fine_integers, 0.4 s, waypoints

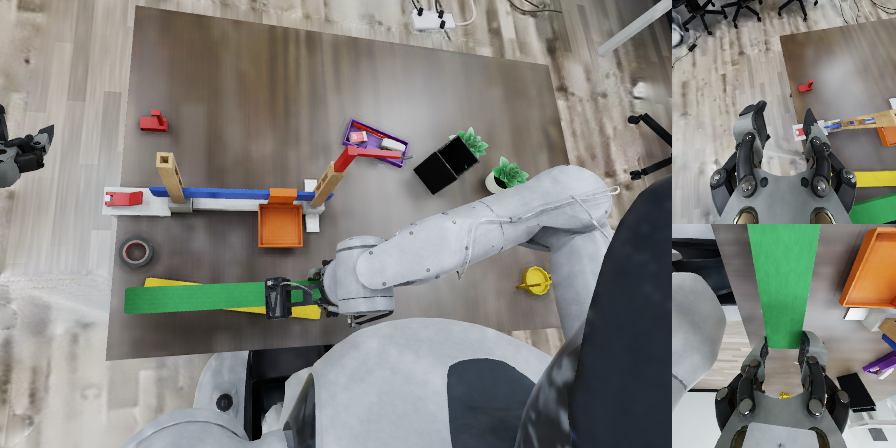R 195 33 118, 0 3 -100, 100 2 0, 44. L 434 490 270, 82 -16 -56, -19 -98 0, 47. Camera 141 208 875, 24 -26 -94, -6 -96 26
19517,3258,11830,-21782,-22309,-271,4389,43369,49043,27046,26837,-2514,14308,4688

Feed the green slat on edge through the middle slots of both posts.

20813,7606,21622,-21511,-21118,-2535,0,43372,49037,27047,26853,-2496,14299,4694
